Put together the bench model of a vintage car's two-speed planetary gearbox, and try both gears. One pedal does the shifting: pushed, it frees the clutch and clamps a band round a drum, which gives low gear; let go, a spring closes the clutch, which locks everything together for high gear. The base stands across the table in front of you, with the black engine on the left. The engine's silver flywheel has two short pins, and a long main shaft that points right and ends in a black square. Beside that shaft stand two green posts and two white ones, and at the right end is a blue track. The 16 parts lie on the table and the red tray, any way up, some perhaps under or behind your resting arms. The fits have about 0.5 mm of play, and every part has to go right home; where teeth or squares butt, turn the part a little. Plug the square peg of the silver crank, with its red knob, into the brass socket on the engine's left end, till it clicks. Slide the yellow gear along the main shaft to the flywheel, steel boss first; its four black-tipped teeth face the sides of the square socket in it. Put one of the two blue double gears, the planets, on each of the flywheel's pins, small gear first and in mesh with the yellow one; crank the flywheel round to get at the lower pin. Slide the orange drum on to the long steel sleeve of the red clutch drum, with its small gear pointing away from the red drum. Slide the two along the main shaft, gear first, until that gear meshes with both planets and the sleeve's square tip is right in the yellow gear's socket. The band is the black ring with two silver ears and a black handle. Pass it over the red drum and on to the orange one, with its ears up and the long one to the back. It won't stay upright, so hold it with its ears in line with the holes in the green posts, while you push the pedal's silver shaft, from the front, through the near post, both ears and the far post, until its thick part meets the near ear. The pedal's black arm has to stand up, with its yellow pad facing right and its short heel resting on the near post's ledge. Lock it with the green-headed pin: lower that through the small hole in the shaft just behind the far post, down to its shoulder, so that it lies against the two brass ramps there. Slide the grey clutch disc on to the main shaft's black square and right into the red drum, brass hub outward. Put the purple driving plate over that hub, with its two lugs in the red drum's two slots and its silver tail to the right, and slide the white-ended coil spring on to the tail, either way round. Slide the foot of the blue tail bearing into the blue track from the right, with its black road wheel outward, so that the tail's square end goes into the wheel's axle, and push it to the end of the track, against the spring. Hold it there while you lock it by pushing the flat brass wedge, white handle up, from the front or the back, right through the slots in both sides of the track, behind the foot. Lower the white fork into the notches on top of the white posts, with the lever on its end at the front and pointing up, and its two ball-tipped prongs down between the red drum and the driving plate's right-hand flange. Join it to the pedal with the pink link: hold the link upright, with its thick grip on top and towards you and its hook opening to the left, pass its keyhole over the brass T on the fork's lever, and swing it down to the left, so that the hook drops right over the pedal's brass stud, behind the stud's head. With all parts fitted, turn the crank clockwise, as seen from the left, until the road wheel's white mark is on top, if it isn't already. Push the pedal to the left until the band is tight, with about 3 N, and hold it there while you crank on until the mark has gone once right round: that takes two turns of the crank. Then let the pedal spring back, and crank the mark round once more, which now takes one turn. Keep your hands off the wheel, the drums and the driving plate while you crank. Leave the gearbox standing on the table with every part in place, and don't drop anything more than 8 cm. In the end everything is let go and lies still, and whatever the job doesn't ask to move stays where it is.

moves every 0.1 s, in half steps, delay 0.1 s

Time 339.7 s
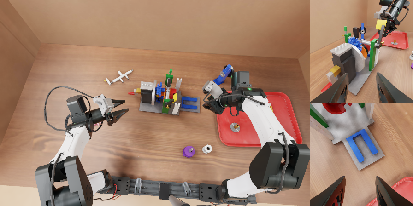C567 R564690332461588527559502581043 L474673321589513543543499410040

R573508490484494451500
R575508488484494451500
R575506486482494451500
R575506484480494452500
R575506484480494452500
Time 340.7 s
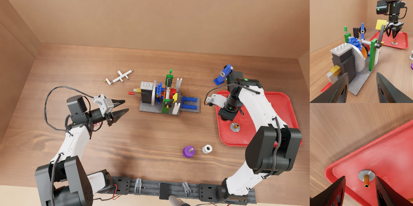C567 R588699319514598489554501584043 L474673321589513543543499410040

R552496494487494463500
R536490499494494474500
R530490499494496478500
R526492498494496480500
R524496496492496481500
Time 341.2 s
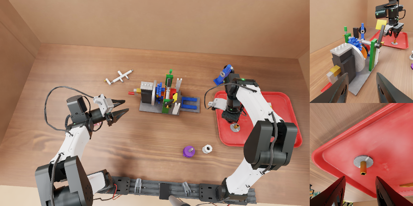C567 R595700316530594482552500586043 L474673321589513543543499410040

R522496496493498483500
R522496494491498483500
R520498494491498483500
R518496496493498485500
R514494499497498486500
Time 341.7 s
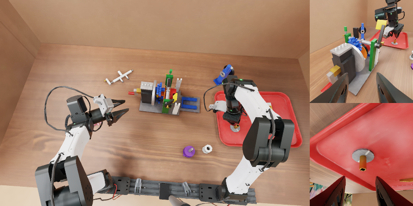C567 R600701314539589476550501586043 L474673321589513543543499410040

R508492501499500490500
R506492501499500494500
R502492502
R502492502
R502494502
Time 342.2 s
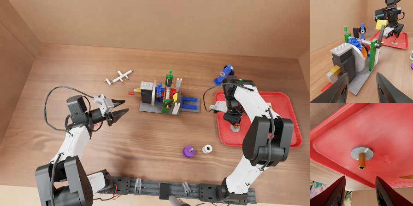C567 R601701314542587475550501586043 L474673321589513543543499410040

R502494504
R501496506
R501496506
R501496506
R500496504
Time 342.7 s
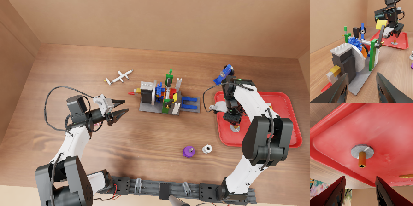C567 R601701314543587475550500587043 L474673321589513543543499410040

hold
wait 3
R506520498500498498500
R510536495
R513544491498498496500
R516546477492498497500
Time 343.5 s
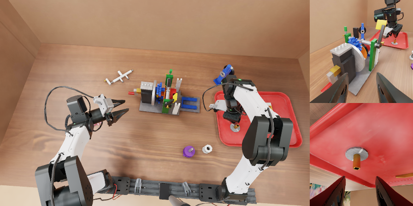C567 R601702316544587478550496587043 L474673321589513543543499410040

R518542474492498499500
R516536477492498499500
R518530476492498501500
R518528476492498501500
R516528477492498501500
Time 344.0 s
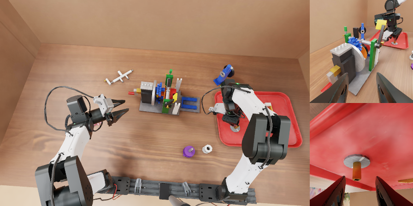C567 R603708315545586478549496587043 L474673321589513543543499410040

R516528477492498501500
R516530477492498501500
R514524477492498501500
R510518477492498501500
R508514479492498501500
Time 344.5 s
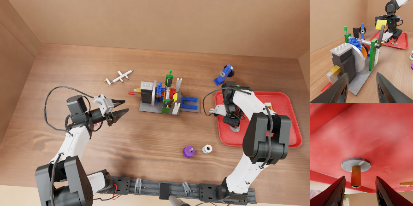C567 R605710314546586478549496587043 L474673321589513543543499410040

R506514481494500501500
R506514481494500502500
R506514481494500502500
R505510486
R501506492
R500504498
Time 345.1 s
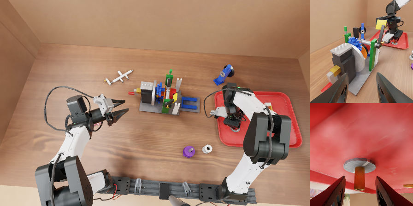C567 R606712312545586476549499587043 L474673321589513543543499410040

hold
R500502500500500500460
R500502500500500500460
R500502500500500500480
R500500500500500500486
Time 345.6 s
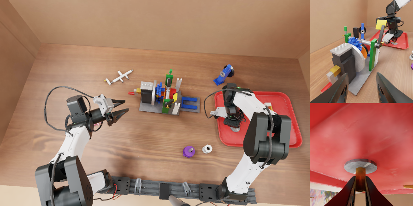C567 R606712311545586476549499587014 L474673321589513543543499410040

R500500498500500500486
R500500498500500500486
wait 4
R500478500
R502458500
R493420509504496506490
R484386525515494509490
R466396551532488519490
R451424562541484531490
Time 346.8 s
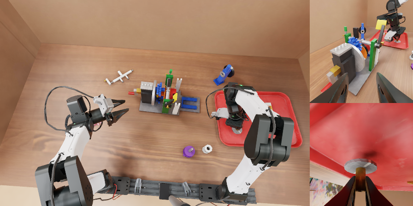C567 R605705309543586472547505588014 L474673321589513543543499410040

R438456555537480539490
R428470550534476541490
R421474545532474543490
R417476537530472546490
R415476537530472546490
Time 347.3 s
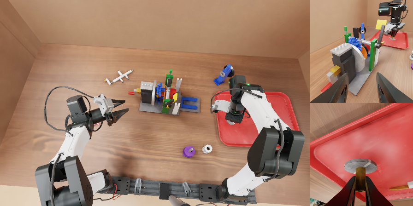C567 R596700318526596494538495592014 L474673321589513543543499410040

R413474535530472546490
R413472537530472546490
R413470537532472547490
R411470538532472547490
R411468534532472547490
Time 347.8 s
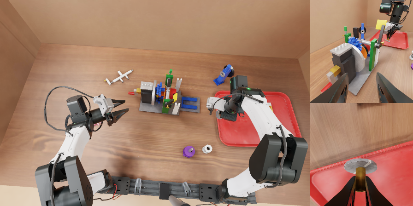C567 R584701324501599512527488596014 L474673321589513543543499410040

R411466534532472547490
R411464534532472547490
R411460534532472549490
R408458532532470549490
R408458532532470549490
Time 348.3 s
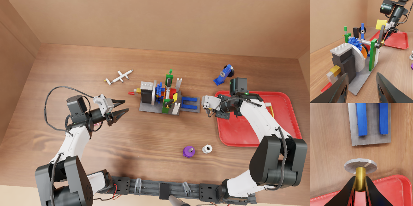C567 R572702331474593527518477596014 L474673321589513543543499410040

R408458530530470550490
R408460526528470550490
R408466524526470550490
R408474522524468550490
R407480518522468550490
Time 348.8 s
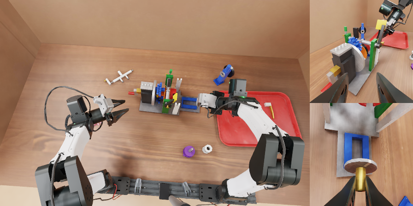C567 R559698339448575540512460591014 L474673321589513543543499410040

R407478516520468550490
R411476512518470549490
R430476502511476539490
R437476495505480534490
R444476497502484528490
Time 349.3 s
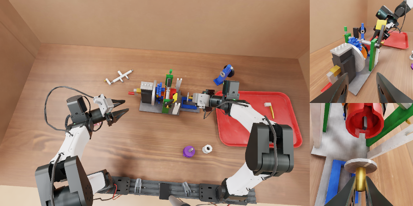C567 R548698344428555541509448585014 L474673321589513543543499410040

R444478501502486526490
R450482496500488522490
R457484496498488520490
R461484493495490516490
R461484495495492514490
